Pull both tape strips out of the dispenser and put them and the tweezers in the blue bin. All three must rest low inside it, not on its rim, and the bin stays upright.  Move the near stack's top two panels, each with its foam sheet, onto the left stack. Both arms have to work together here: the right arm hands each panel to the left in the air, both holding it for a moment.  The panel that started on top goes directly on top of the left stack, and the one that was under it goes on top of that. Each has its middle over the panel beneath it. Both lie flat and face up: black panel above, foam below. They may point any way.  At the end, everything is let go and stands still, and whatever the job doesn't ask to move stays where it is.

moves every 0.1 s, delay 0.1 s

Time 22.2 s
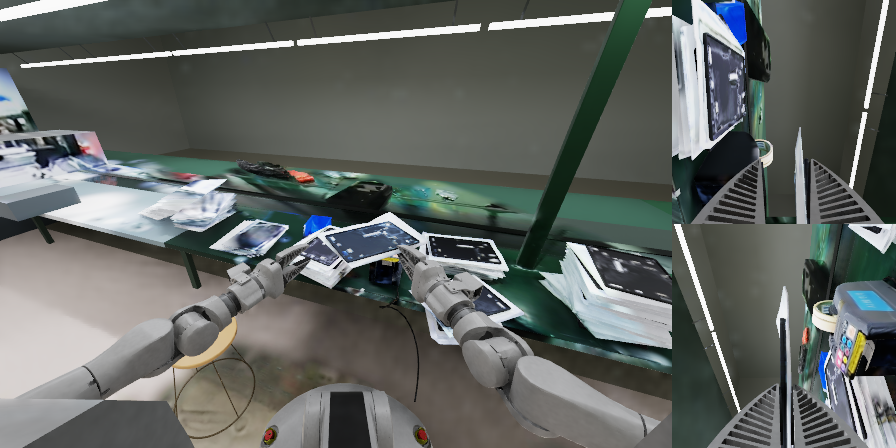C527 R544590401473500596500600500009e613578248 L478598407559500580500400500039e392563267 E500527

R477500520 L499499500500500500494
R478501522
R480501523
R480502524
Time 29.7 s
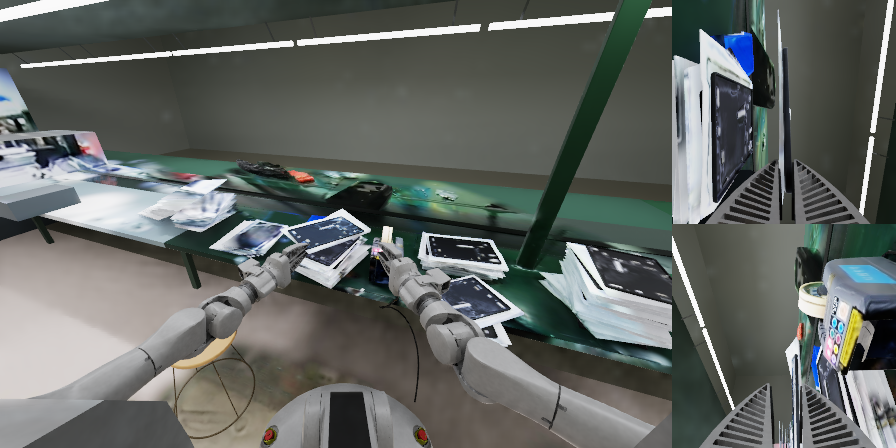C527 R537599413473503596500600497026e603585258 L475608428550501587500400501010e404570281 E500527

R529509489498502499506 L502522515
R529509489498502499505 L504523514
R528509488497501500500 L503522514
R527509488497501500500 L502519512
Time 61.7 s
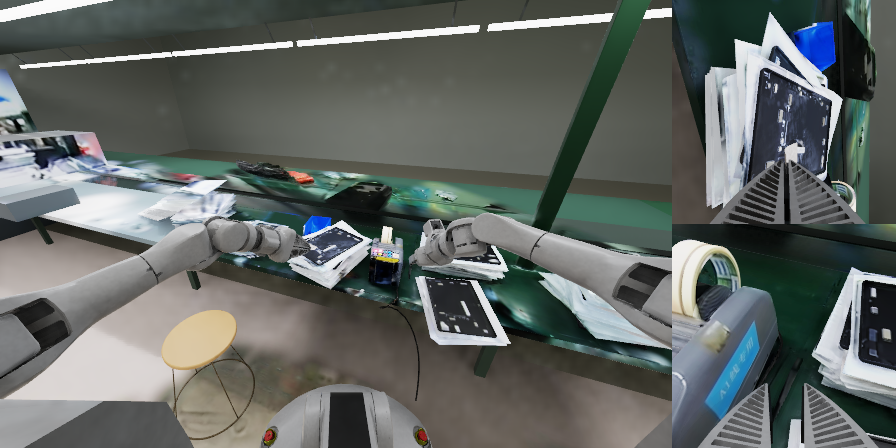C527 R572630439494572569600500508029e604560302 L475610431546556569530417547001e397547296 E500527

L497499502
L498499502
L499499501
L499500501
L499500501
L499500501
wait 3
R500502501
R500504503
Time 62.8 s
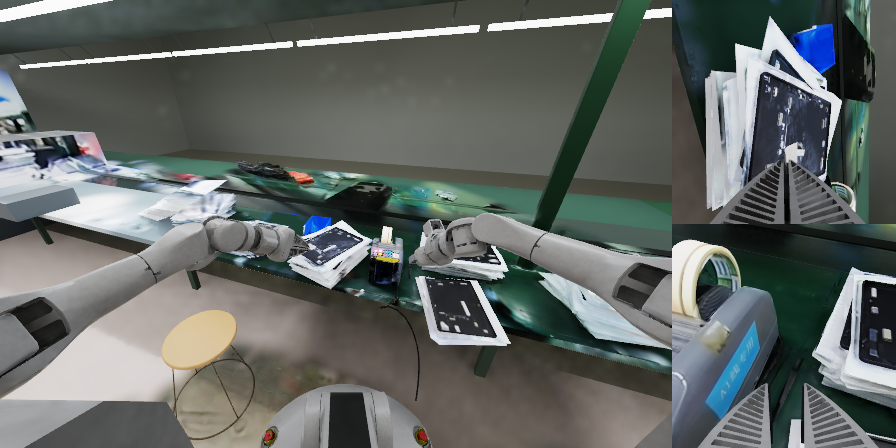C527 R572630439494572569600501508029e604560302 L474609432545556569530417547001e397547296 E500527

R500504503
R500505503
R501506503
R501506503
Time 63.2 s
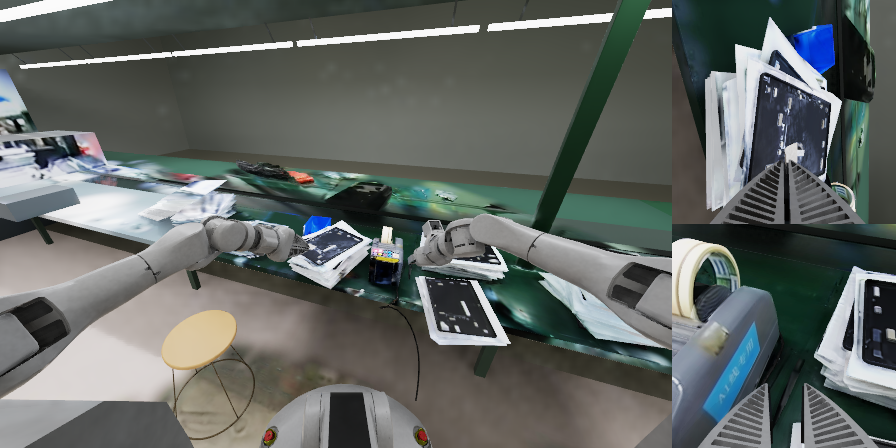C527 R572631440494572569600501508029e602560303 L474609432545556569530417547001e397547296 E500527

R501506503
R500507504
R500507504
R500506503
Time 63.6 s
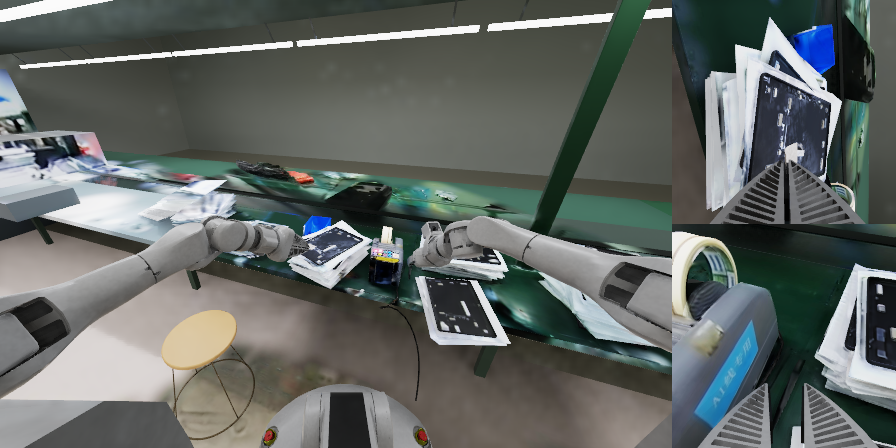C527 R572633442494572569600501508029e601561304 L474609432545556569530417547001e397547296 E500527

R501506503
R501507503
R500507504
R500507504
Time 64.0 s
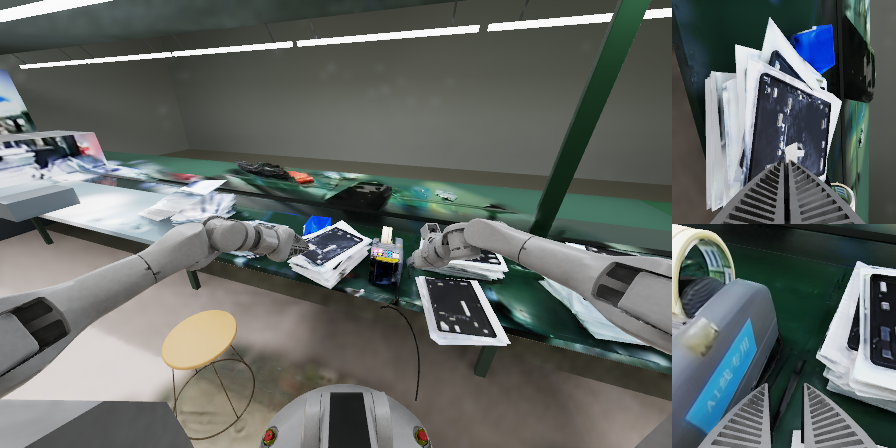C527 R572635443494572569600501508029e599561305 L474609432545556569530417547001e397547296 E500527

R500506504
R501506503
R501506503
R501506503
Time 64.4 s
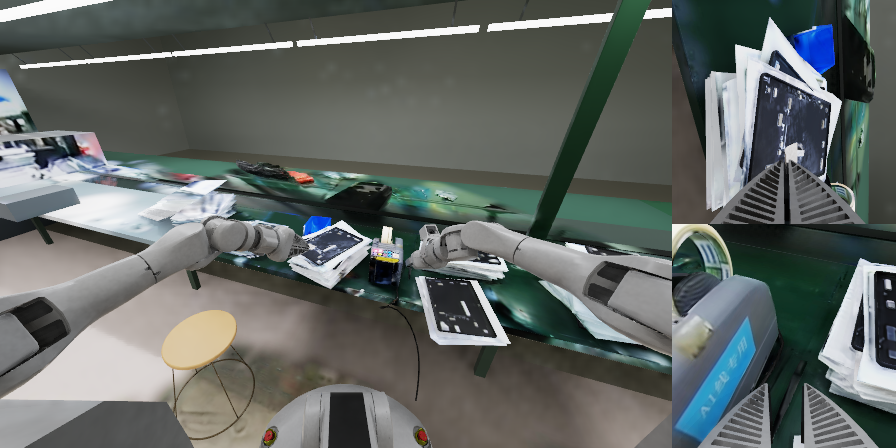C527 R571637445494572569600501508029e597562306 L474609432545556569530417547001e397547296 E500527

R500506504
R500507504
R500506504
R500506504
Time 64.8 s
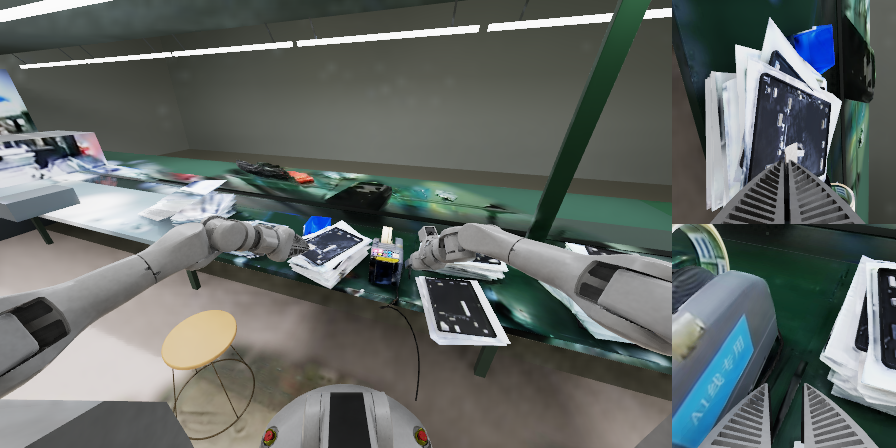C527 R571639446494572569600501508029e595562307 L474609432545556569530417547001e397547296 E500527

R500506504
R501507503
R501506503
R501506503
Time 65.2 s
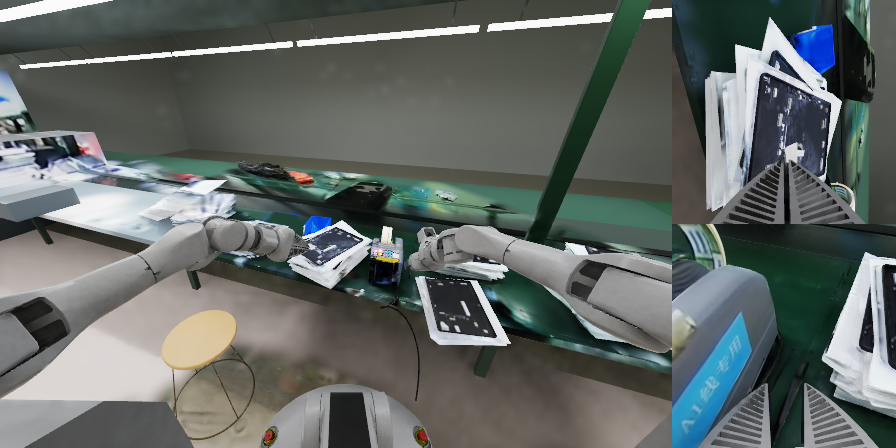C527 R571641448494572569600501508029e593562308 L474609432545556569530417547001e397547296 E500527

R500505503
R500506503
R500506503
R500506502
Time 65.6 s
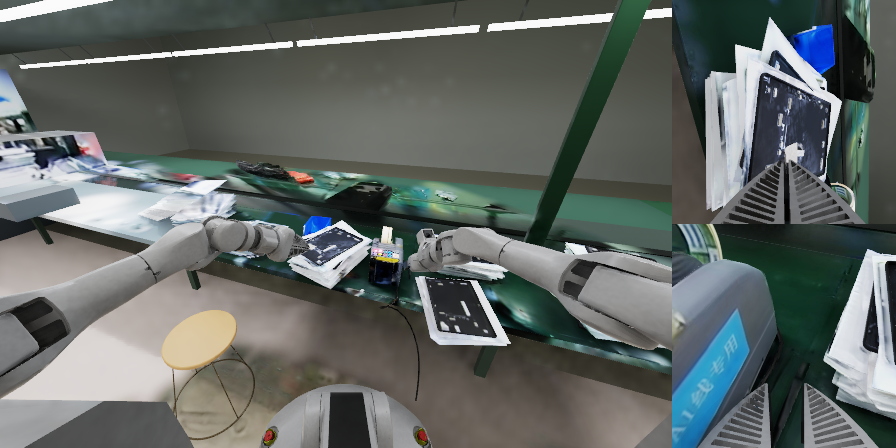C527 R571643449494572569600501508029e590562309 L474609432545556569530417547001e397547296 E500527

R501505502
R501504501
R501503501
R501503500
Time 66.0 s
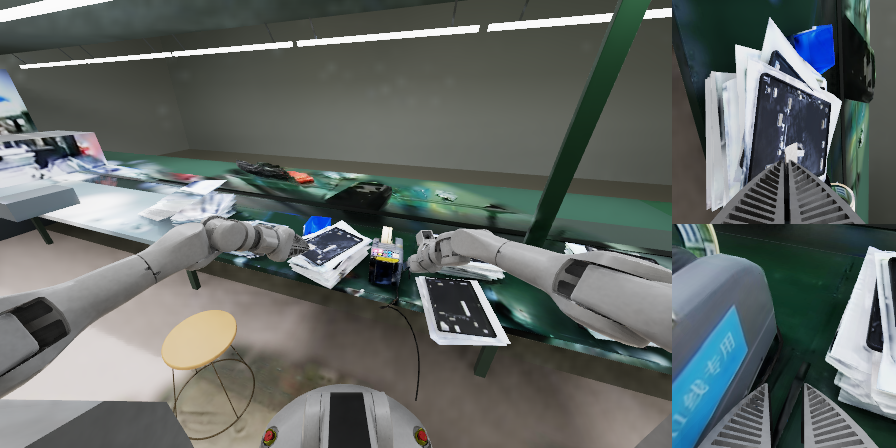C527 R571644450494572569600502508029e589562310 L474609432545556569530417547001e397547296 E500527

R501504500
R501504499
R501504499
R501504499
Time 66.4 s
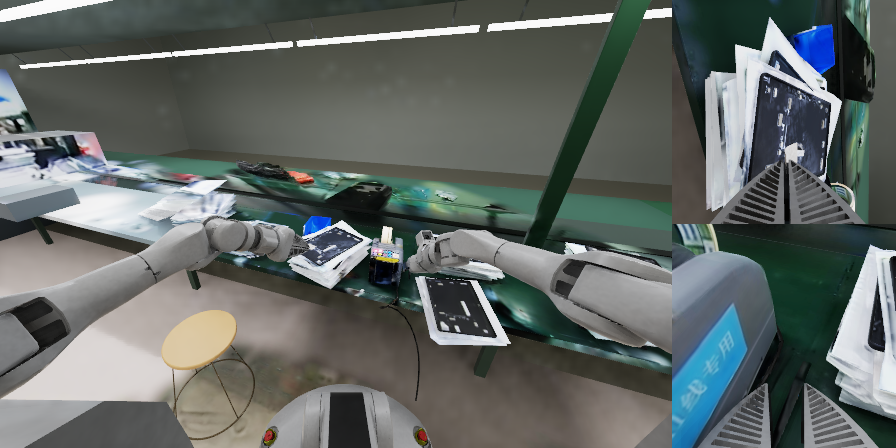C527 R571645450494572569600502508029e588562310 L474609432545556569530417547001e397547296 E500527

R501504499
R501504499
R501505499
R501505499499500498489
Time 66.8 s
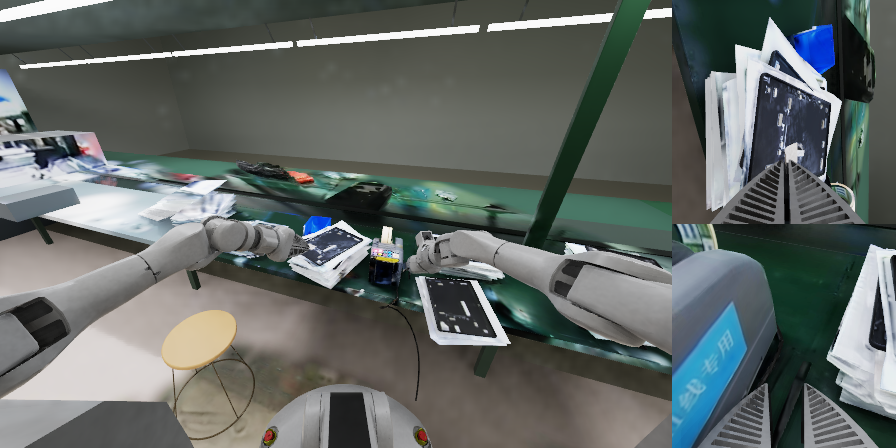C527 R571645450494572569600501508029e588562310 L474609432545556569530417547001e397547296 E500527

R500500500500500500489
R500500500500500500495
hold
hold
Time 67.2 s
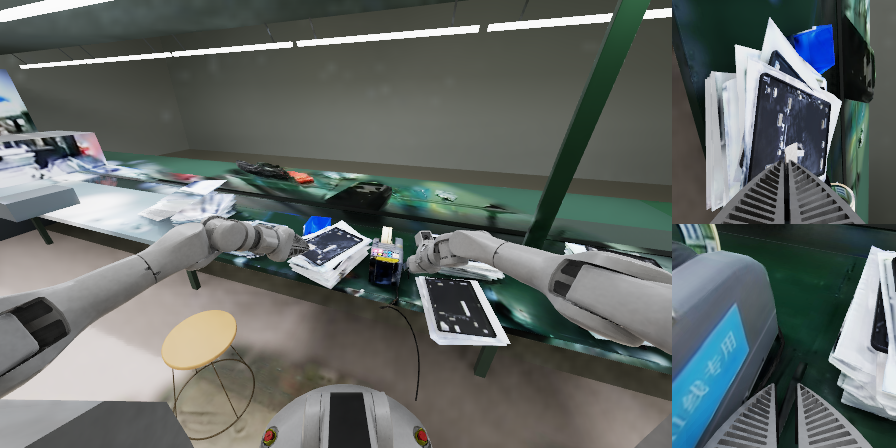C527 R571645450494572569600501508017e588562310 L474609432545556569530417547001e397547296 E500527

R501502499
R501502499
R501503500
R501503500
R500503500
R500500500
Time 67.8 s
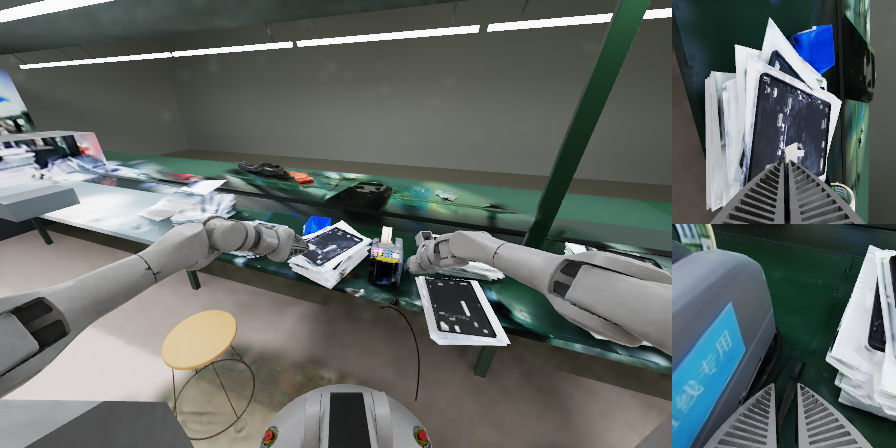C527 R571645450494572569600501507017e587562310 L474609432545556569530417547001e397547296 E500527

hold
R502502500
R502502500
R500502500500500500492
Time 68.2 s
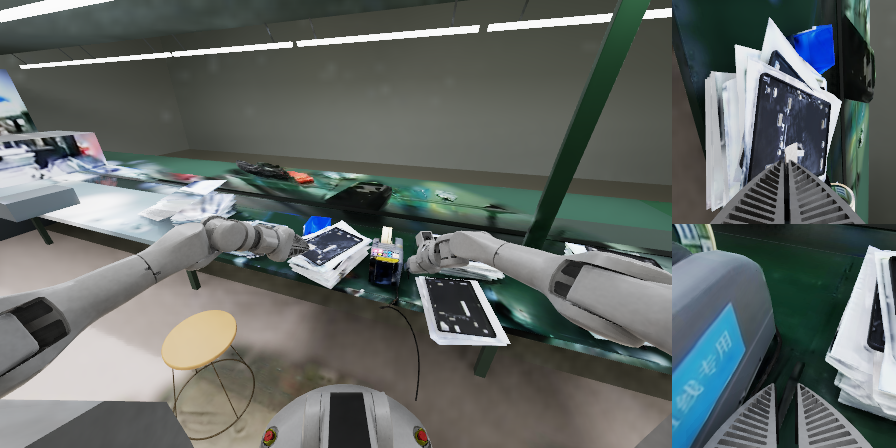C527 R571645450494572570600501507017e588563310 L474609432545556569530417547001e397547296 E500527

R499503500500500500492
R499503500500500500489
R499503500500500500492
R499502499500499500492
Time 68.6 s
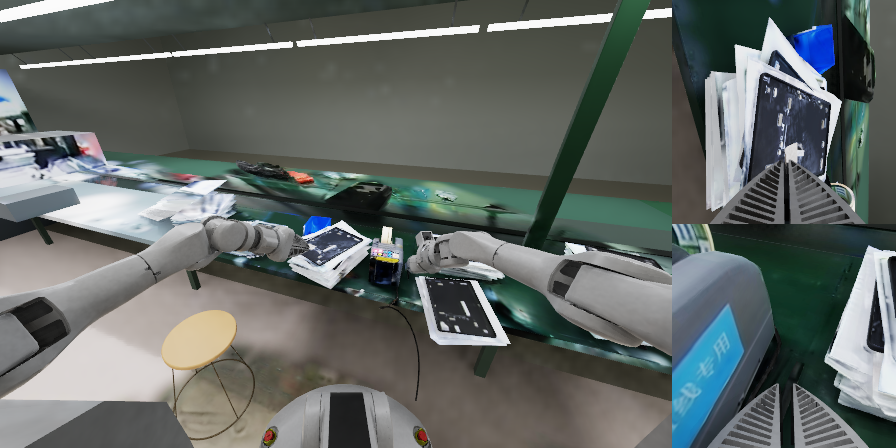C527 R571645451494571570600501507009e587563310 L474609432545556569530417547001e397547296 E500527

R499503499500499500492
R500503498
R501497499
R501491499
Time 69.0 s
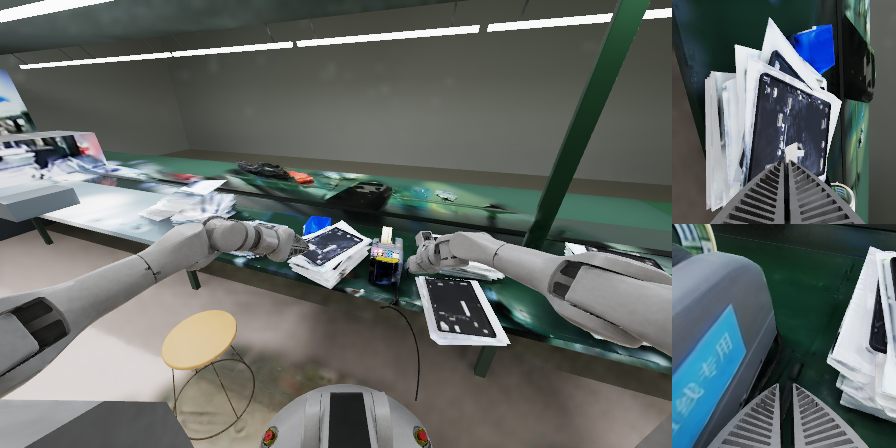C527 R571645451493571570600502508009e588562310 L474609432545556569530417547001e397547296 E500527

R501476500
R501464502502499500493
R501452505506495500493
R503446506508493500493
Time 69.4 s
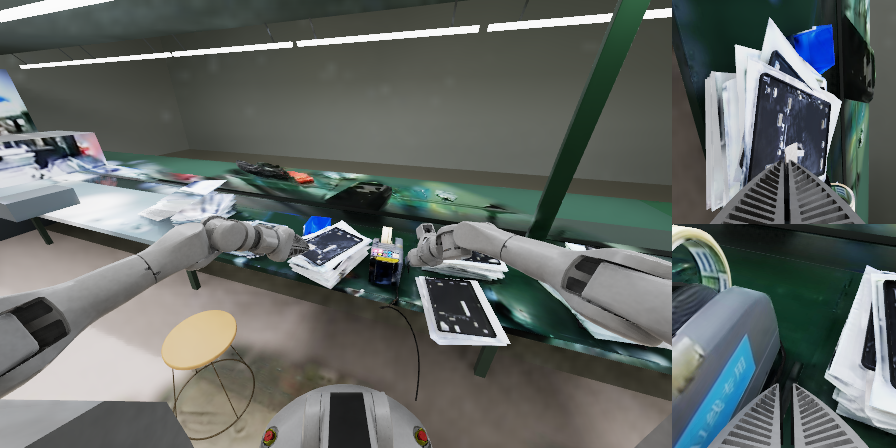C527 R570635451492570571600501510009e593560309 L474609432545556569530417547001e397547296 E500527

R504443509507494501493
R505442513506495500493
R503440516505496500493
R502440517504497500493
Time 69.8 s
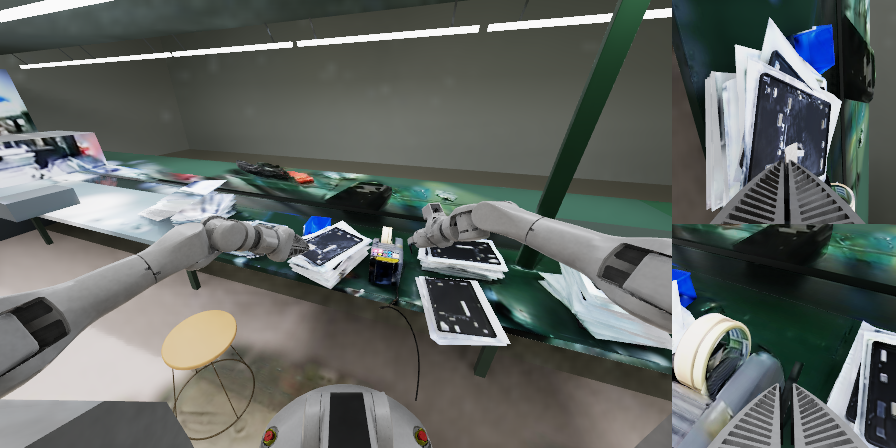C527 R570612455485563576598501519009e601554309 L474609432545556569530417547001e397547296 E500527

R502439517504497500493
R502438518504497500493
R504461512503499500493
R502483506
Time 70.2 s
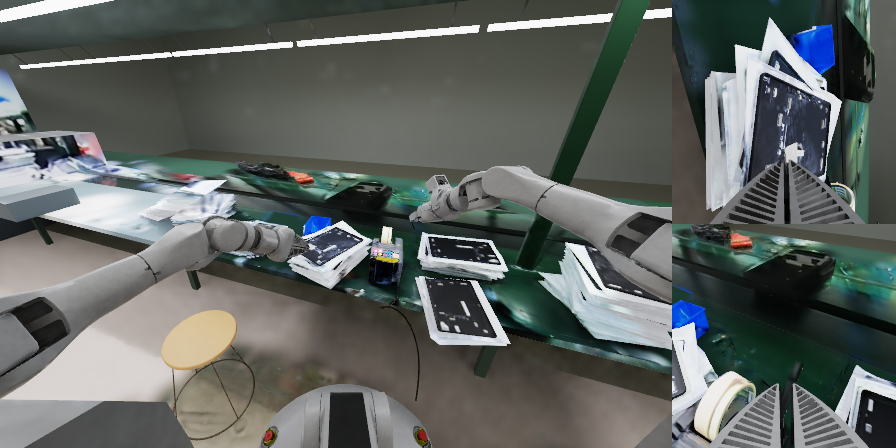C527 R571591460482559578598500522009e602547312 L474609432545556569530417547001e397547296 E500527

R500497501
R500498501
R500498501
R500498501
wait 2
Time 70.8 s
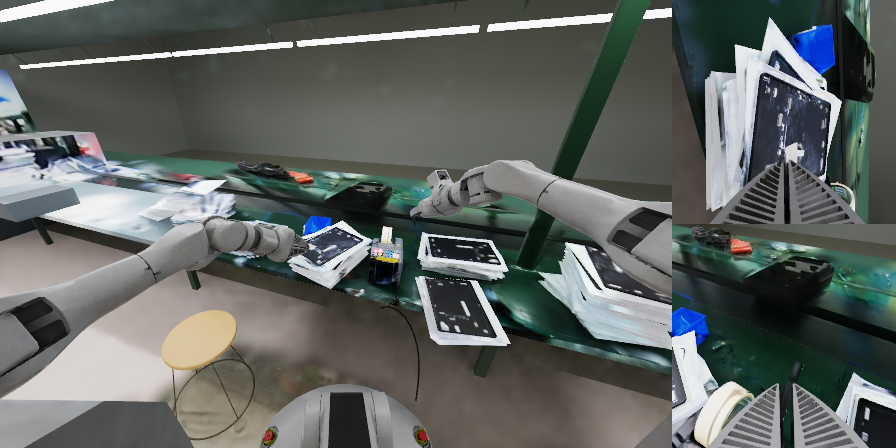C527 R571591461482559579598500522009e602546313 L474609432545556569530417547001e397547297 E500527

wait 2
B506499502
B511500503
B515501504
B519503504
B521504504
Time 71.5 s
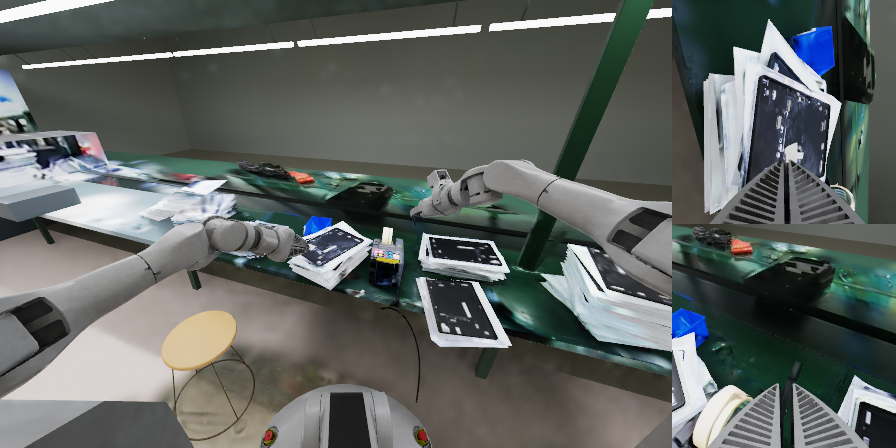C527 R571591461482559579598500522008e602546314 L474609432545556569530417547001e397547297 E500527

B522505505
B522505505
B522505505
B522505504
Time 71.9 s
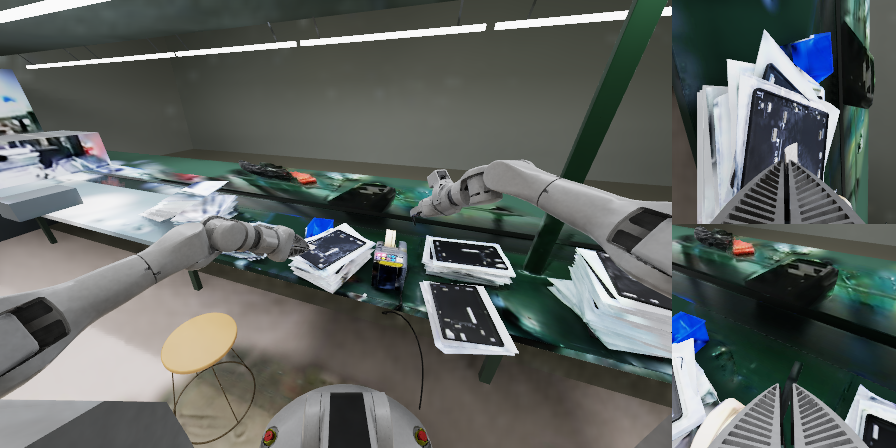C527 R574600461483559579598500522008e604556313 L477619433546556569530417547001e400557297 E500527

B522505504
B522505504
B522505504
B522505504
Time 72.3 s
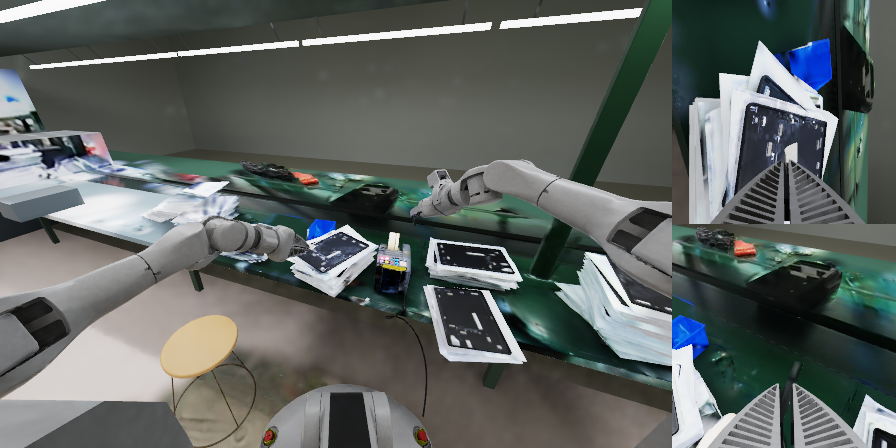C526 R570595462482559579598500522008e601550314 L473613433545556570530417547001e397551297 E500527

B522505505
B522505505
B522505505
B522505504
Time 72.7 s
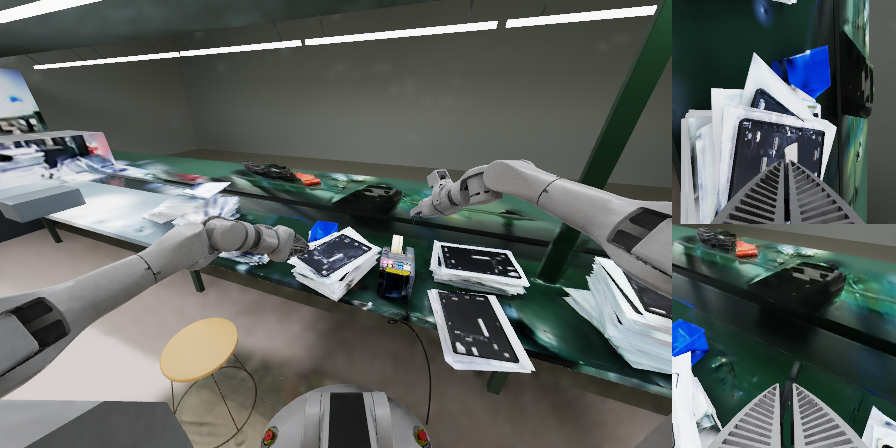C526 R570593459483559579598500521008e599549311 L473612431546556569531417547001e395550297 E500527

B522505504
B522505504
B522505504
B522505505
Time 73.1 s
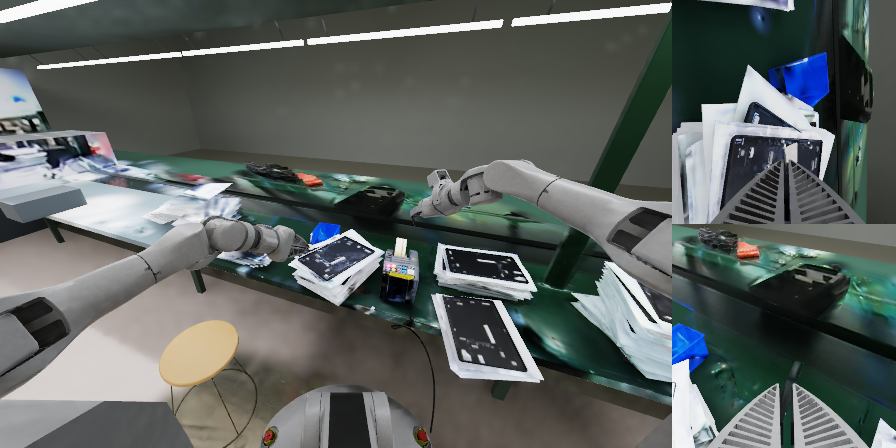C527 R570597462483559579598500521008e599552314 L473616434546556569531417547001e395553300 E500527

B522505505
B522505504
B522505504
B522505504
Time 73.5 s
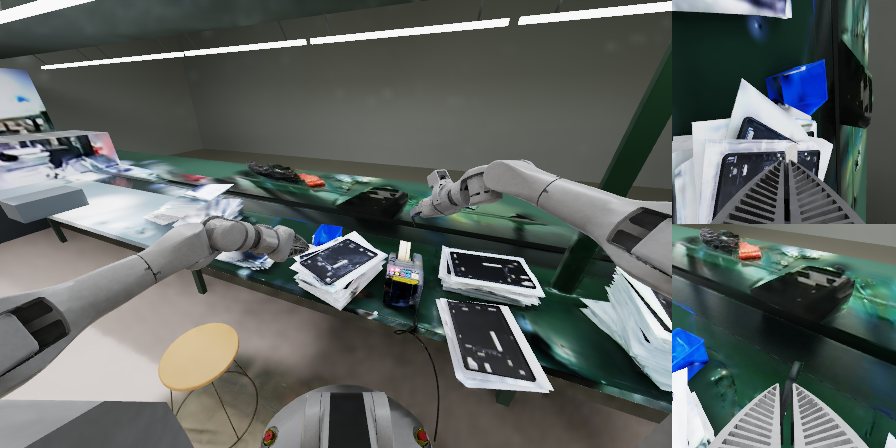C527 R569595463483559579598500521008e599550315 L472614435546556569531417547001e395551300 E500527

B522505504
B522505504
B522505505
B522505505
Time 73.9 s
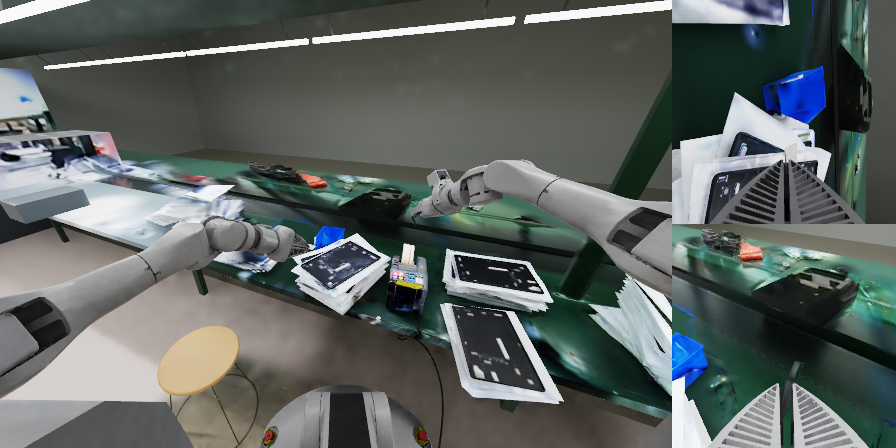C527 R570598460483559579598500521008e599554312 L473617432546556569531417547001e395555297 E500527

B522505504
B522505504
B522505504
B522505504
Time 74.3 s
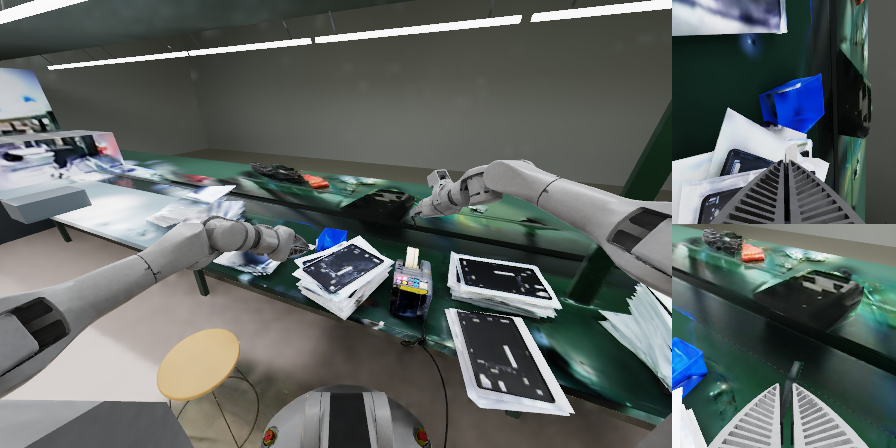C527 R570595459483559579598500521008e600550311 L473613430546556569530417547001e396551295 E500527

B522505505
B522505505
B522505505
B522505504
